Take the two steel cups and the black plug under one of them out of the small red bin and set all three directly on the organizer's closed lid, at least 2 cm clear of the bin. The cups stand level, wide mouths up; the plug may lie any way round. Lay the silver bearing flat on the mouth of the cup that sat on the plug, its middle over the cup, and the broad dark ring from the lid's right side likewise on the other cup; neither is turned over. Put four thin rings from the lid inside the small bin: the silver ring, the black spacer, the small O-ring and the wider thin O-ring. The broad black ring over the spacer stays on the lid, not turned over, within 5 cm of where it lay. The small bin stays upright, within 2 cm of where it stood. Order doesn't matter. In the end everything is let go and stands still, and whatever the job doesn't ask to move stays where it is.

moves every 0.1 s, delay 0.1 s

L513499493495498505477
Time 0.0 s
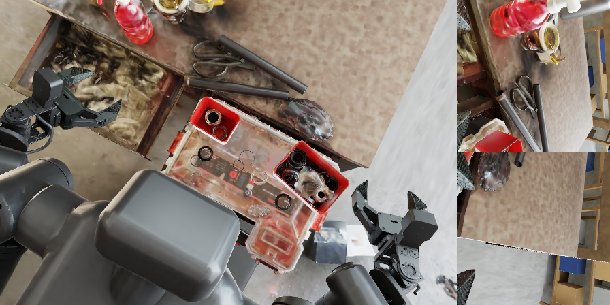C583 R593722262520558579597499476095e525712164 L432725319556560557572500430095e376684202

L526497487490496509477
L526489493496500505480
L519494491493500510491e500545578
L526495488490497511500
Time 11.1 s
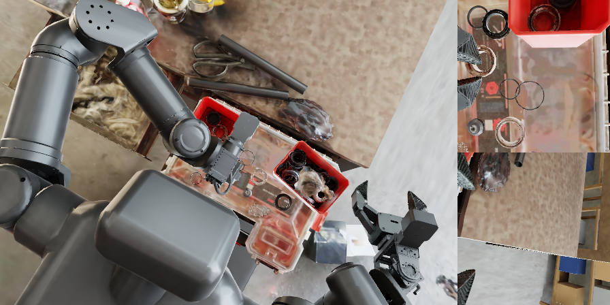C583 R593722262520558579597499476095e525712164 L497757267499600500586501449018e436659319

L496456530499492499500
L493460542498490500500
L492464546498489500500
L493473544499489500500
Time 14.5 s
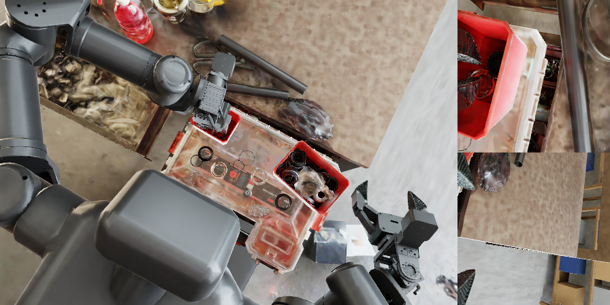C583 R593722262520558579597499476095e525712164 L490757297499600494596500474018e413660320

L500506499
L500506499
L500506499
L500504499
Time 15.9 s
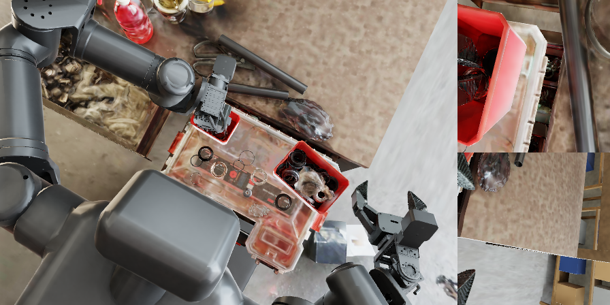C583 R593722262520558579597499476095e525712164 L490760296498600493596500473009e414661319

L500500501500500500492
L500484500
L500469500
L503454501
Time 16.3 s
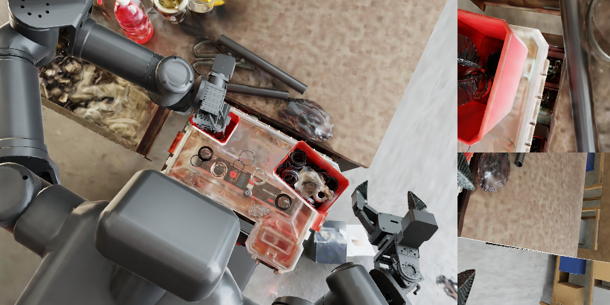C583 R593722262520558579597499476095e525712164 L490757296497600493596501473009e413660320

L503448502
L505447497
L506449491
L509472478501499499492
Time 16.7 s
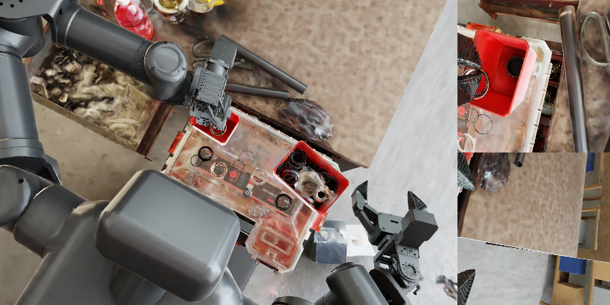C583 R593722262520558579597499476095e525712164 L490737295497600493597501474009e411653321

L511495470
L507505464500499500492
L506509465
L507512464499499500492
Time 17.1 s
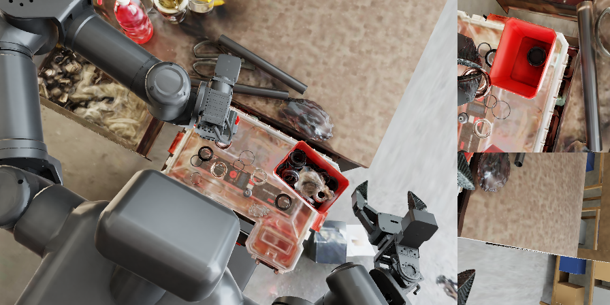C583 R593722262520558579597499476095e525712164 L494734284498600494597500478009e418653321

L507513464
L507513465499499500492
L507513465
L506514465500499500492
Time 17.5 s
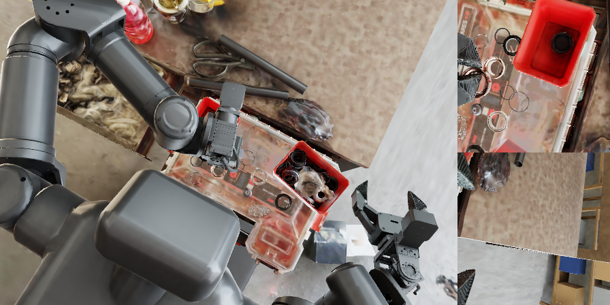C583 R593722262520558579597499476095e525712164 L497738273498600494598500480009e427658321

L505521470
L503528476
L502528482
L501517489
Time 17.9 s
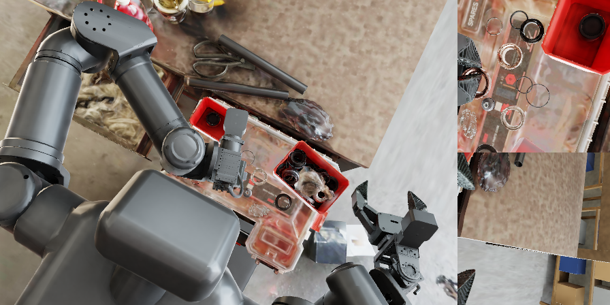C583 R593722262520558579597499476095e525712164 L500747260499600494598500481009e438665317

L500515495
L501517500
L499517499
L500514499
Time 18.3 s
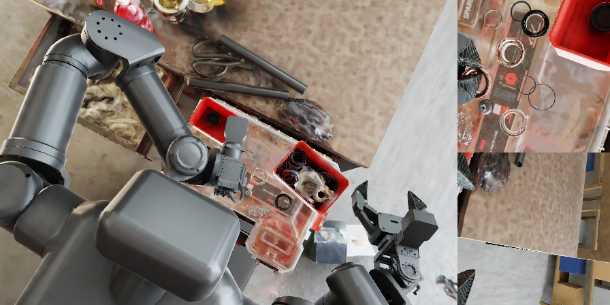C583 R593722262520558579597499476095e525712164 L500754259498600494598500482009e440669315

L501511499
L501509499
L501507499
L500506499
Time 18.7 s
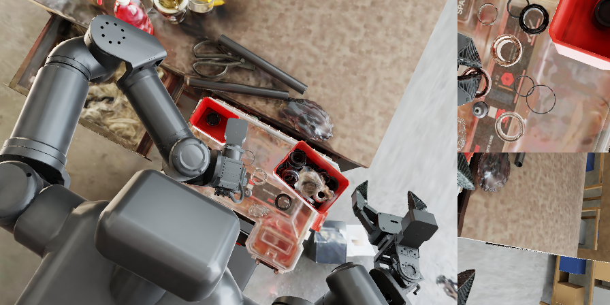C583 R593722262520558579597499476095e525712164 L500758258498600494598501482009e440670315

L500505500
L501506499
L501506499
L501504499
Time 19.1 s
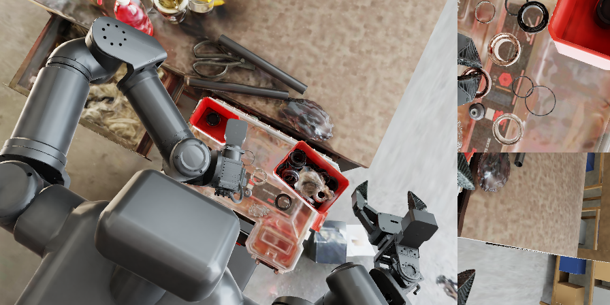C583 R593722262520558579597499476095e525712164 L500761258498600494598501482009e440671314

hold
hold
hold
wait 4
L500499500500499500533
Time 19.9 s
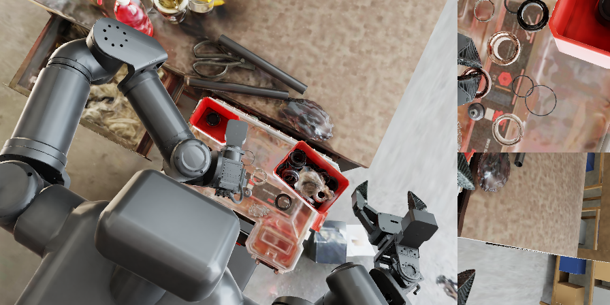C583 R593722262520558579597499476095e525712164 L500761258498600494598500481009e440672314

L500498500500499500533
L500482500500500500528
L499466500500500500512
L499457513501499500500
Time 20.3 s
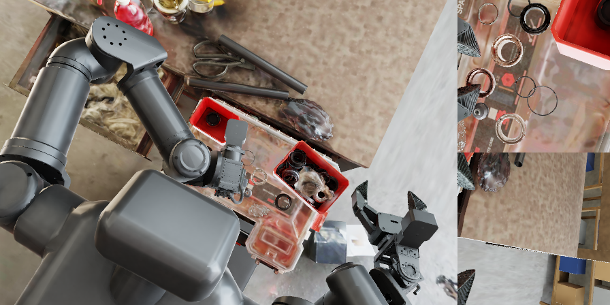C583 R593722262520558579597499476095e525712164 L499757258498600494598501482039e440670315

L495456526502499500500
L495468534504499500500
L494481535504499501500
L492487534504499502500
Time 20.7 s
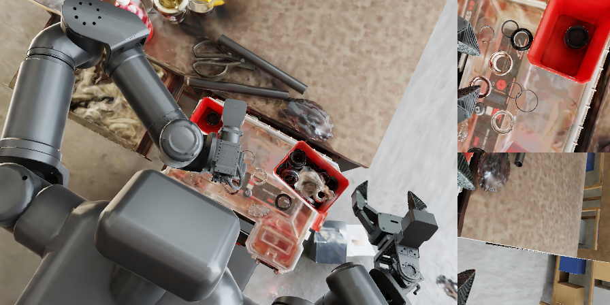C583 R593722262520558579597499476095e525712164 L498744266497600496598502482041e435662319

L496492523503499501500
L495492523503499501500
L492490530503499501500
L492488537504498501500
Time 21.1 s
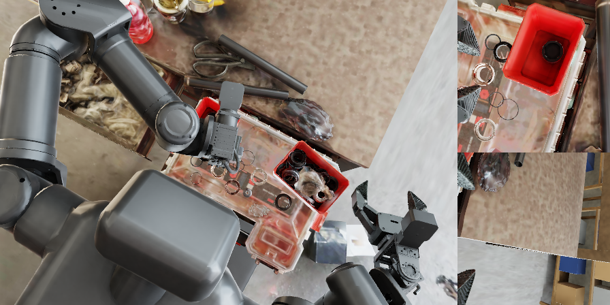C583 R593722262520558579597499476095e525712164 L495740276495600500598505482041e429657321

L495492524503499501500e489484503
L495493524503499501500e491484502
L492493531504499502500
L491492538504498502500
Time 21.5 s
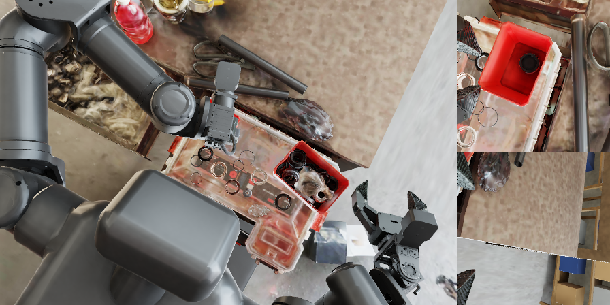C583 R593722262520558579597499476095e525712164 L493737287494600505598507483041e423651322

L494495523502499501500
L496512514502499501500
L496527511
L494532510
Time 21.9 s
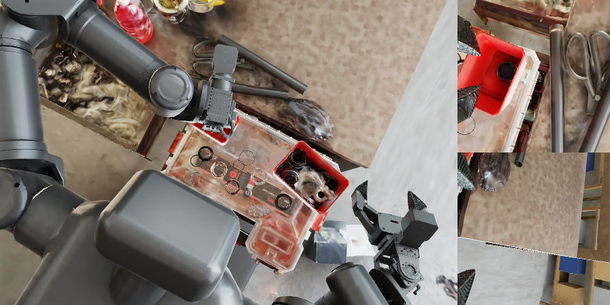C583 R593722262520558579597499476095e525712164 L491738299493599509598509484041e419648322

L496519506
L497516501e505501500
L500517500e507502500
L497517501
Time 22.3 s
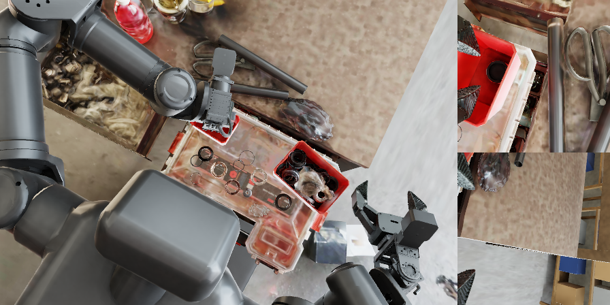C583 R593722262520558579597499476095e525712164 L490747300492599509598509484041e420651322

L499514501
L499511500
L499509500
L499508500
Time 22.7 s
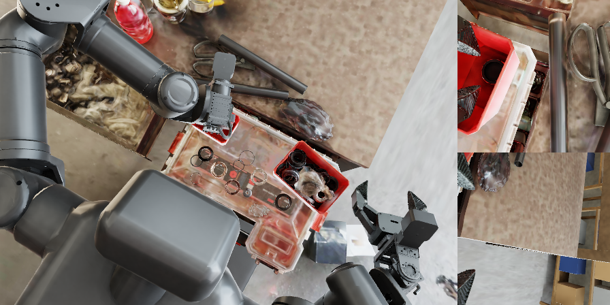C583 R593722262520558579597499476095e525712164 L490752300492599509598509484041e421653321

L499507500
L500505501
L500505501
L500506500
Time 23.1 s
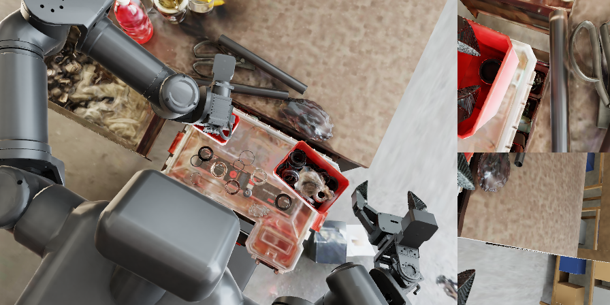C583 R593722262520558579597499476095e525712164 L489754300492599509598510484041e422654321

L499505500
L499502500
hold
hold
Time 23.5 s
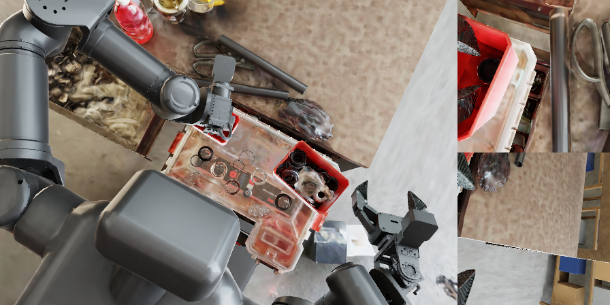C583 R593722262520558579597499476095e525712164 L489756300492599509598510484041e422655321

hold
L499502500
L499505500
L499506500
L500504501
L500504501
L500505500
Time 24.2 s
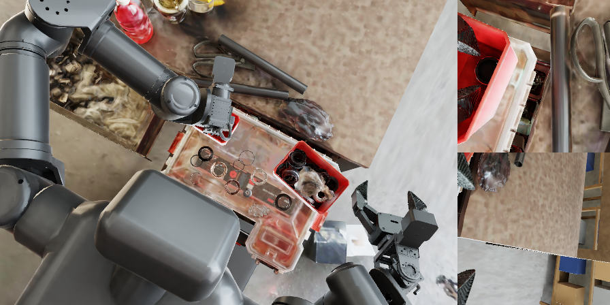C583 R593722262520558579597499476095e525712164 L489758301492599509598510485041e422656321

L499505500
L500505500
L500505500
L499505500
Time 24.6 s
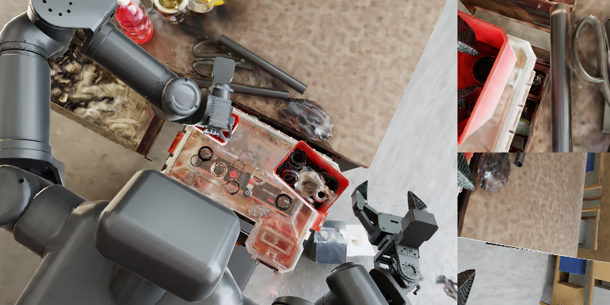C583 R593722262520558579597499476095e525712164 L489760301492599509598510485041e423656321

L499505500
L500506500
L500505500
L500505500
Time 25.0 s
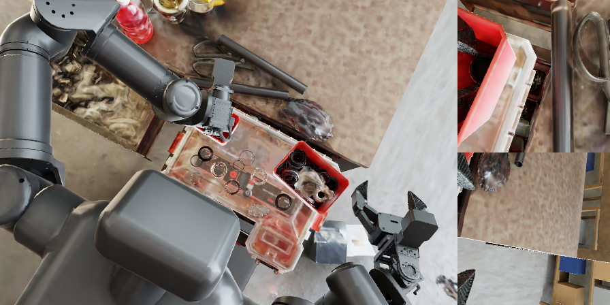C583 R593722262520558579597499476095e525712164 L489762301492599509598509485041e423657321

L500505499
L500500500
hold
L500499500
hold
L500499501
L500498501
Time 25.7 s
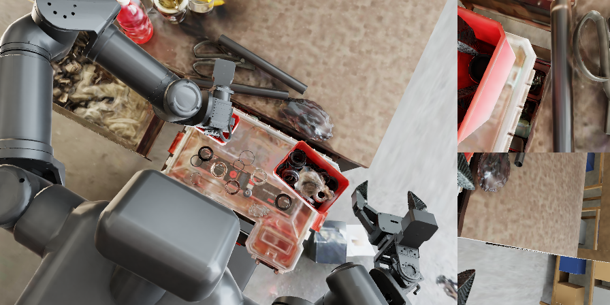C583 R593722262520558579597499476095e525712164 L489762301492599509598510484041e423658321

L501498504
L502498506501499500500
L502499507
L503499506
